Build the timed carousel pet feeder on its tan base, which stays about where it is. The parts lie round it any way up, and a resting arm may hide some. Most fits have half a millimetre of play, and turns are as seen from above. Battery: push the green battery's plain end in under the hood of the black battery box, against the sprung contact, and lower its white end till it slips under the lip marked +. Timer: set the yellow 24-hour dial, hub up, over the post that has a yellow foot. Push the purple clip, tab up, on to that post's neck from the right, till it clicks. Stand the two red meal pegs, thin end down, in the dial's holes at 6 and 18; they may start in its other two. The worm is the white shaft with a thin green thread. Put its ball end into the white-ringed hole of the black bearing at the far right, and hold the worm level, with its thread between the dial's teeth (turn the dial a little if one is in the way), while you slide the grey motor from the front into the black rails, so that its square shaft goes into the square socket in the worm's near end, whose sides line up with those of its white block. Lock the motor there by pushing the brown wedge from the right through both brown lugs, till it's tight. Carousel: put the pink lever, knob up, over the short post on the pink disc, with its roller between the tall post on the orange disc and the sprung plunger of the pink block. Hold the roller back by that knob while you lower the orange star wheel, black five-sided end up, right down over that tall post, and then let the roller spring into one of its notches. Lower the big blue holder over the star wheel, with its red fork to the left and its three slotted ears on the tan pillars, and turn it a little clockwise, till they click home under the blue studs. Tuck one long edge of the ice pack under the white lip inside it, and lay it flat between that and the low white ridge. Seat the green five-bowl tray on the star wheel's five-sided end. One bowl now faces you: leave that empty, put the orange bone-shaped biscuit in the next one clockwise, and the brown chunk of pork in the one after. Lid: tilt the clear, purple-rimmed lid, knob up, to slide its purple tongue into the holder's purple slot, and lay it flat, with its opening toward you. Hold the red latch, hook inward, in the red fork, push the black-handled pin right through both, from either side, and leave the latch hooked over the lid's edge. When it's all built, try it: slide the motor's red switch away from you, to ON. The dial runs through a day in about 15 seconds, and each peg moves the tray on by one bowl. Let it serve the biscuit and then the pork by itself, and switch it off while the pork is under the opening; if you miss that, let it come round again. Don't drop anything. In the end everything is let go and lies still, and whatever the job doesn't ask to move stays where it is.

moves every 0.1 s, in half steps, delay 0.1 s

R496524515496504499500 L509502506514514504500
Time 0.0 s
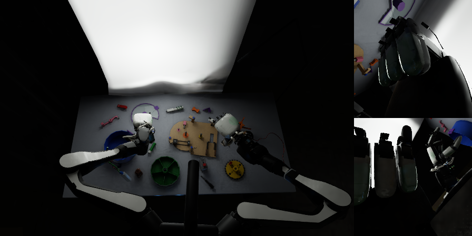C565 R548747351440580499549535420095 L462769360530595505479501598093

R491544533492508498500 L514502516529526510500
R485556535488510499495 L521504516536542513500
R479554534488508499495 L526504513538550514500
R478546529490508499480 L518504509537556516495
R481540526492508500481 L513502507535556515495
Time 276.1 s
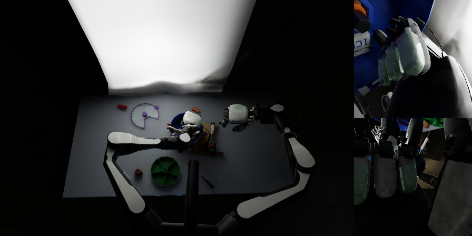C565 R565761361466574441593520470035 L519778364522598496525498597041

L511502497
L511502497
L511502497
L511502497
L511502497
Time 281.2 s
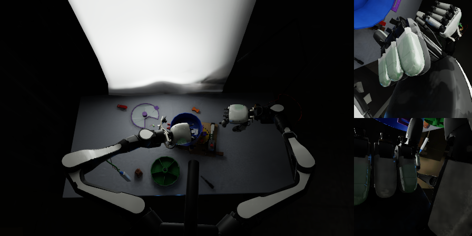C565 R565761361466574441593520470035 L504759341520598495597481513045

L437542448512566516500
L436552446512566516500
L434558443510566517500
L438560446509564515500
L443560448507562512500
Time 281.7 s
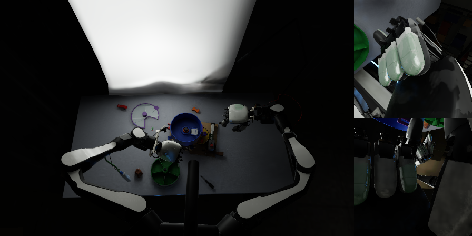C565 R565761361466574441593520470035 L490772326505600498590495456045

L455550459504548509500
L464538470505536505500
L482518489503518503500
L492506500501506502500
L498500508
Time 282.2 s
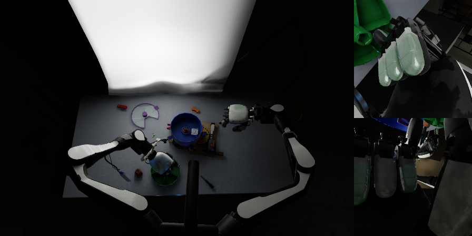C565 R565761361466574441593520470035 L483780319500600498575499434045

L500498508
L500498508
L500498508
L500498508
L500498508
L500498508
L498498508
L498498508
L498498506
L500498506
L500498506
L500498506
L498498506
L498498506
L499500504
L499500504
L499500504
L499498504
L499498504
L499500504
L499500504
L499500504
L501508488
L503516474
L501514473500502500500
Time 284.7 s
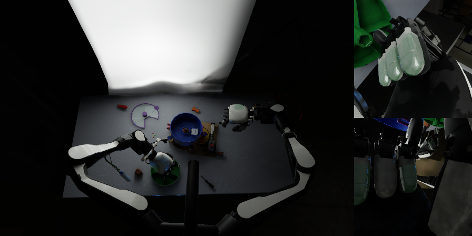C565 R565761361466574441593520470035 L483781318500600500575500434045

L501514482
L501518490
L501520490
L503516490
L503514497
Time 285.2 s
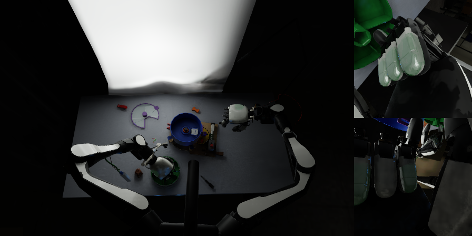C565 R565761361466574441593520470035 L483785314500600500574500433045

L502516499
L502516501
L501516504
L501510504500500500490
L499504502500500500490
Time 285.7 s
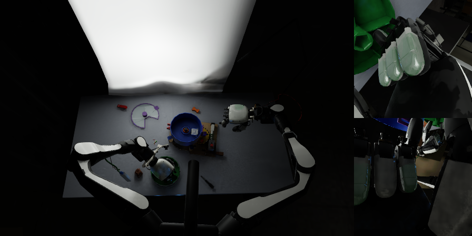C565 R565761361466574441593520470035 L484789313500600499574499433045

L499502502502500501494
hold
hold
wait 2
L499500502500500500489
L499500502500500500489
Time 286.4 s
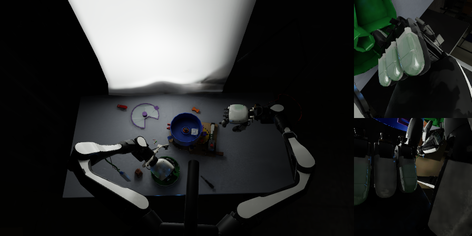C565 R565761361466574441593520470035 L484789314500600499574499433037

L500500500500500500492
hold
hold
hold
hold
L499500502500500500483
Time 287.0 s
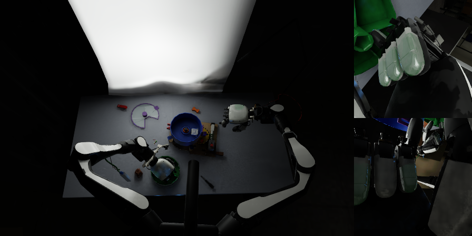C565 R565761361466574441593520470035 L484789314500600499574499433030

L499500502500500500483
L500500500500500500488
L500500500500500500488
L500500500500500500488
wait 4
L500474500
L500448500
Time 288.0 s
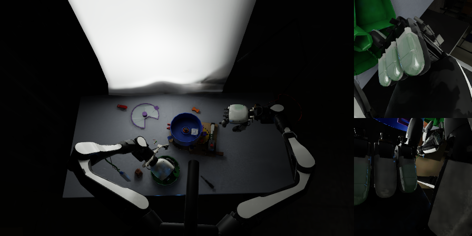C565 R565761361466574441593520470035 L484788314500600499574500433027

L501424502
L501416502501498498490
L508400517501486496490
L515386529504474493490
L528384551507466487490
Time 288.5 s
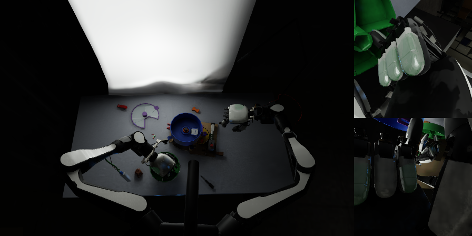C565 R565761361466574441593520470035 L485770316499600498579500439027

L535390565507462487490
L549418589505462489490
L559442604504464493490
L567468617501464498490
L572476620502464499490
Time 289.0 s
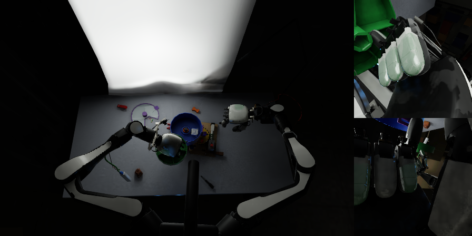C565 R565761361466574441593520470035 L495750337504600499596496471027

L573490616502464501490
L573500610502466501490
L560518588501474502490
L549530567499482502490
L534538542498492501490
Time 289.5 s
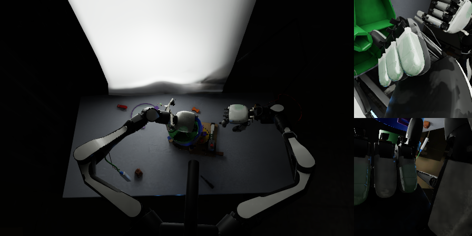C565 R565761361466574441593520470035 L508752360502600500600498498027

L525538529
L517520515
L509506506
L504496501
L502496501
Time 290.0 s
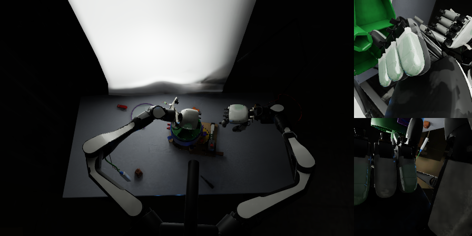C565 R565761361466574441593520470035 L511758364501600499600499499027

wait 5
L504502501
L508508502501500502490
L508512502
L506514500
L504516499
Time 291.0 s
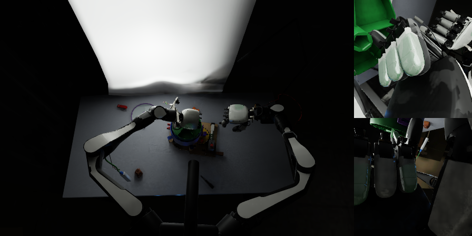C565 R565761361466574441593520470035 L512759365501600500600499499027

L502518499
L502512499
L502512499
L502514499
L503518497
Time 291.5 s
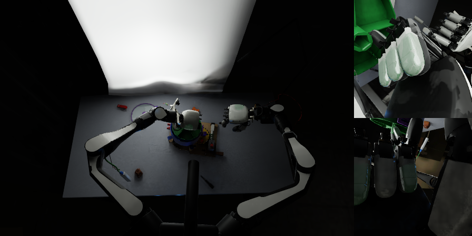C565 R565761361466574441593520470035 L512762365501600500600499499027

L503512497
L502504499
hold
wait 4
L498504499
L494508500
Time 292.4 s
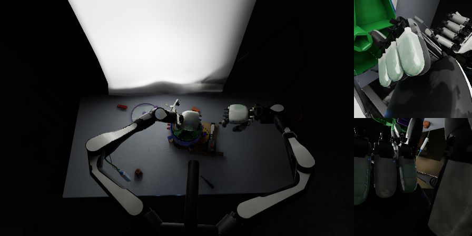C565 R565761361466574441593520470035 L512764365501600500600499499027

L496514501
L496516501
L496518501
L498518499
L498520499
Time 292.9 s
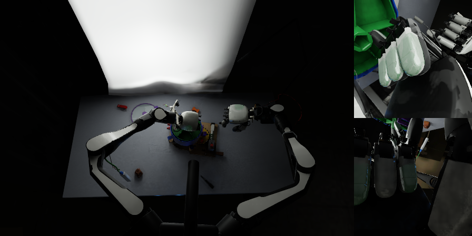C565 R565761361466574441593520470035 L512765365502600499600498499027

L500500500500500500490
L500500500
hold
hold
hold
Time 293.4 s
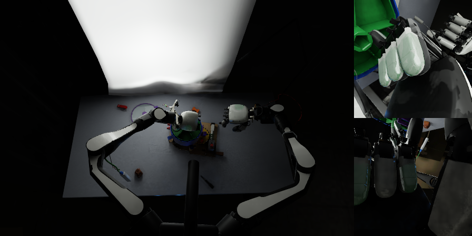C565 R565761361466574441593520470035 L512766365502600499600498499027

L498506499
L496510499501500502490
L496512499
L498514499
L498512499
L498512499
